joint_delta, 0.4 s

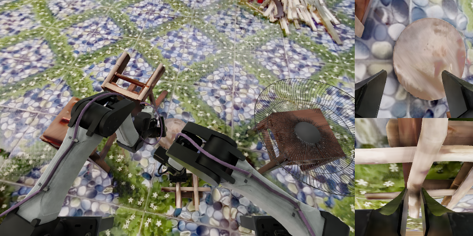R joints 57 168 85 -8 0 55, 167 -5 59, 0 -1 -100, 4 -100 1, 18. L joints -25 169 72 57 -1 -23, 422 100 99, 69 -31 -65, -15 -94 29, 86. Camera 67 1 875, 47 0 -88, 0 -100 0

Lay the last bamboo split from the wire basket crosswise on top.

R500506509501496493482 L498512510501498501501
